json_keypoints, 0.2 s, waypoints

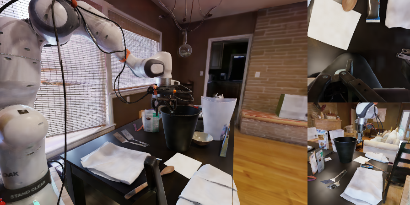R 590 -107 277, 5 1 -100, -42 91 -1, 77. Camera -1 -580 522, 71 67 -22, 68 -73 1
{"arm": {"points": [583.6, -107.6, 397.1, 610.0, -150.5, 278.0, 569.9, -62.6, 276.6]}}

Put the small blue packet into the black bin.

{"arm": {"points": [550.3, -111.2, 363.5, 576.5, -156.4, 244.5, 533.5, -66.6, 242.6]}}
